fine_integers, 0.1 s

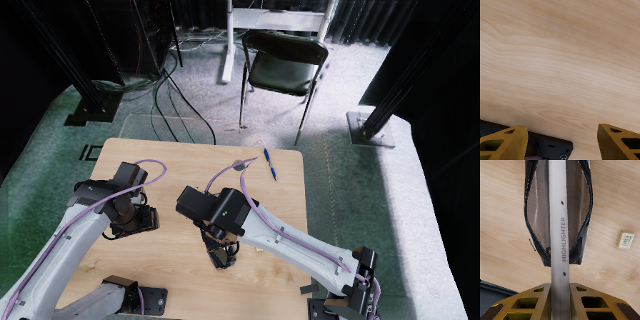R 160 53 179, 4 8 -100, 37 -93 -6, 11. L 179 284 136, 1 1 -100, 33 -95 -1, 50. Camera 24 11 828, 50 2 -87, 7 -100 2
15983,5307,17943,-30135,-5760,-810,1148,17899,28436,13558,-30911,-5181,-176,5030

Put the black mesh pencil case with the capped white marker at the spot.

13701,6349,17190,-30187,-6211,288,0,17661,28371,13281,-31079,-4557,-51,5062
